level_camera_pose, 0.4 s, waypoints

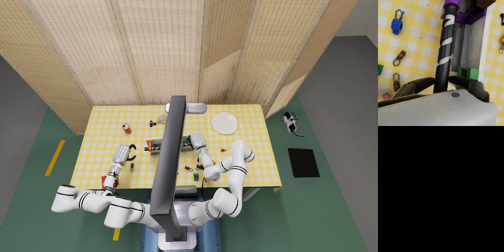R 22 1168 595, -36 92 15, -26 -25 93, 22, tips -7 78 132, -5 123 139, -14 89 85, -32 88 81, -51 93 79. L -324 1149 527, 61 71 35, 5 -47 88, 33, tips 13 68 134, 16 123 141, 20 86 84, 37 87 77, 56 94 73. Camera 1365, 1 85 53, 100 -1 0
R505792399464592515474475593022t500500500i500500500m500500500r500500500l500500500 L419787382561571535505453588033t500500500i500500500m500500500r500500500l500500500

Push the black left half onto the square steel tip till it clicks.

R505792399464592515474475593000i500499500 L429788387569560541493450586038i500499500
